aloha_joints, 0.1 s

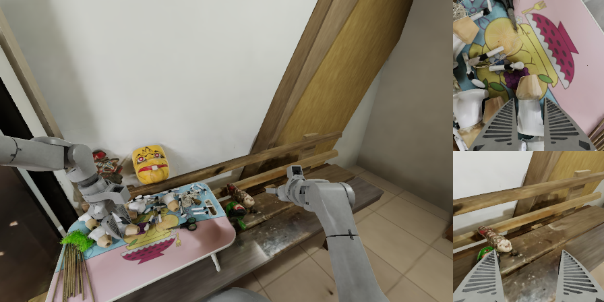R joints -65 1 0 -114 0 -69 -1, 508 -227 64, 76 0 -65, -1 -100 -1, 119. L joints -35 64 143 -79 -26 -4 -52, 338 419 27, 1 -16 -99, -100 5 -2, 54. Base. Camera -119 23 639, 86 0 -50, 0 -100 0
[-0.617, 1.125, 2.504, -1.371, -0.450, -0.066, -0.913, 0.45, -1.140, 0.020, 0.001, -1.991, -0.002, -1.212, -0.017, 0.99, 0.000, 0.000, 0.000]

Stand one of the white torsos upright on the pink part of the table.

[-0.616, 1.125, 2.504, -1.371, -0.450, -0.066, -0.912, 0.39, -1.140, 0.020, 0.001, -1.991, -0.002, -1.212, -0.017, 0.99, 0.000, 0.000, 0.000]
